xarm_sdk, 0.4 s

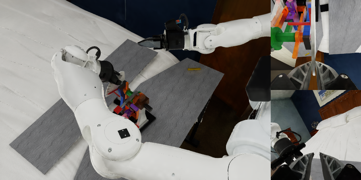R 483 -138 454, 79 61 -6, 53 -74 -42, 18. L 507 -20 374, -13 -70 -70, 98 -18 0, 4. Camera 108 450 1038, 36 -52 -78, -82 -57 0
right.set_servo_cartesian([482.6, -138.2, 454.3, -97.5, -64.9, -45.9])
right.set_gripper_position(192)
left.set_servo_cartesian([506.6, -20.2, 374.4, -179.6, 45.3, 80.0])
left.set_gripper_position(40)

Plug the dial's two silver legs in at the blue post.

right.set_servo_cartesian([482.7, -138.3, 454.0, -97.5, -64.9, -45.9])
right.set_gripper_position(187)
left.set_servo_cartesian([506.9, -20.4, 370.8, -179.7, 44.9, 80.0])
left.set_gripper_position(197)
